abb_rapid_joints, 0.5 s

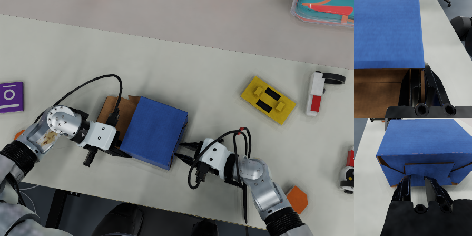R joints -36 -46 48 2 37 1 47, 256 4 42, 8 91 -41, 100 -9 -1, 18. L joints -25 65 -36 7 -31 -13 -67, 218 117 31, -7 -83 -55, -100 8 1, 3. Camera 115 -26 899, 24 7 -97, 28 -96 0
T_ROB_R: MoveAbsJ [-35.6,-46.3,48.5,1.7,36.8,1.4,47.2], vmax, fine, tool0;
T_ROB_R: g_MoveTo 18.1;
T_ROB_L: MoveAbsJ [-24.8,65.4,-36.2,7.1,-31.3,-13.2,-67.3], vmax, fine, tool0;
T_ROB_L: g_MoveTo 2.7;

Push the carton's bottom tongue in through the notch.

T_ROB_R: MoveAbsJ [-36.5,-43.5,49.3,3.5,36.2,1.8,46.7], vmax, fine, tool0;
T_ROB_R: g_MoveTo 17.6;
T_ROB_L: MoveAbsJ [-24.8,65.3,-36.2,7.1,-31.5,-13.2,-67.6], vmax, fine, tool0;
T_ROB_L: g_MoveTo 0.6;
